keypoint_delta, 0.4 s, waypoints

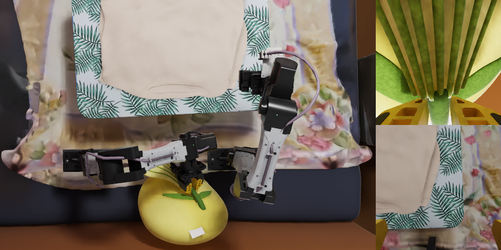R 236 1200 126, -1 88 47, 100 0 3, 94. L 33 1424 -247, 12 43 -89, 86 41 31, 17. Camera 1782, 1 100 -2, 100 -1 0

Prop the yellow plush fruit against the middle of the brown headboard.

R500500500 L499498497485503501513518511
